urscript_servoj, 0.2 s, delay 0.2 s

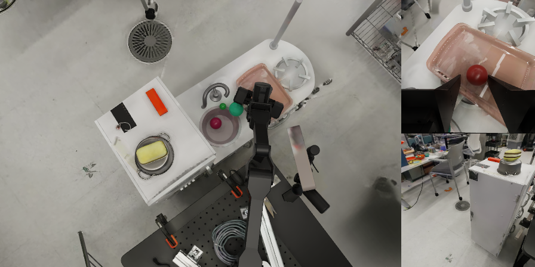R joints -41 178 130 -10 5 13, 453 -421 -314, 33 -42 -84, -83 -56 -5, 49. Camera 280 -25 1146, 12 -8 -99, -56 -83 0
servoj([-0.7235, 3.1094, 2.2698, -0.1718, 0.0931, 0.2354])
rq_move(108)

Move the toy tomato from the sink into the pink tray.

servoj([-0.7203, 3.0224, 2.1812, -0.1796, 0.0865, 0.2340])
